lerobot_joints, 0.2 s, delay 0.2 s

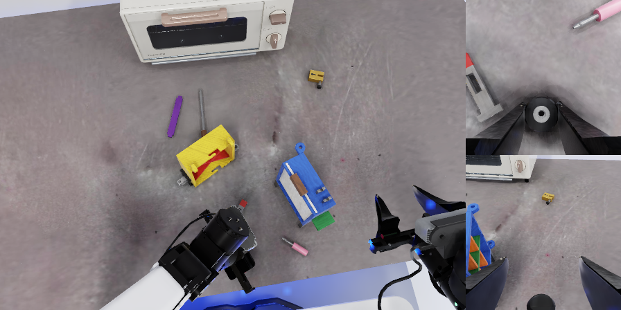R joints 5 29 31 -28 -1 0, 250 -280 190, 87 8 -48, 9 -100 0, 64. L joints -51 101 54 -15 8 14, 226 -16 16, 19 -43 -88, -93 -38 -1, 29. Camera 153 10 764, 34 -4 -94, -14 -99 0
{"right_j1.pos": 4.8, "right_j2.pos": 28.9, "right_j3.pos": 30.7, "right_j4.pos": -28.2, "right_j5.pos": -0.7, "right_j6.pos": 0.0, "right_grip.pos": 73, "left_j1.pos": -51.3, "left_j2.pos": 101.3, "left_j3.pos": 53.8, "left_j4.pos": -14.7, "left_j5.pos": 7.6, "left_j6.pos": 14.5, "left_grip.pos": 33}

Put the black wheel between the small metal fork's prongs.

{"right_j1.pos": 4.8, "right_j2.pos": 28.9, "right_j3.pos": 30.7, "right_j4.pos": -28.2, "right_j5.pos": -0.7, "right_j6.pos": 0.0, "right_grip.pos": 72, "left_j1.pos": -43.1, "left_j2.pos": 94.2, "left_j3.pos": 53.4, "left_j4.pos": -20.6, "left_j5.pos": 9.3, "left_j6.pos": 16.2, "left_grip.pos": 19}
